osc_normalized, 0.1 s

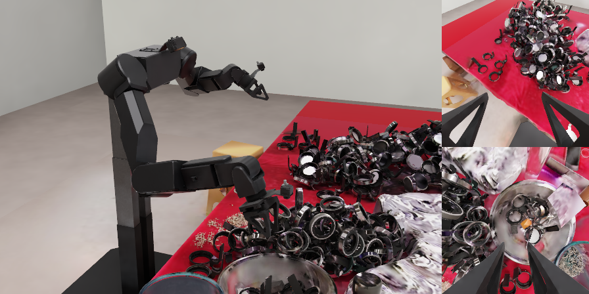R 683 -440 196, 45 -8 -89, -17 -99 1, 39. L 387 471 315, 63 44 -64, 57 -82 -1, 93. Base. Camera 969 -1539 835, -34 88 -34, 93 36 0

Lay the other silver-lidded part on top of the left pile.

[0.016, 0.010, 0.054, 0.033, -0.033, 0.001, 0.21, 0.000, 0.000, 0.000, 0.000, 0.000, 0.000, -0.88, 0.000, 0.000, 0.000]
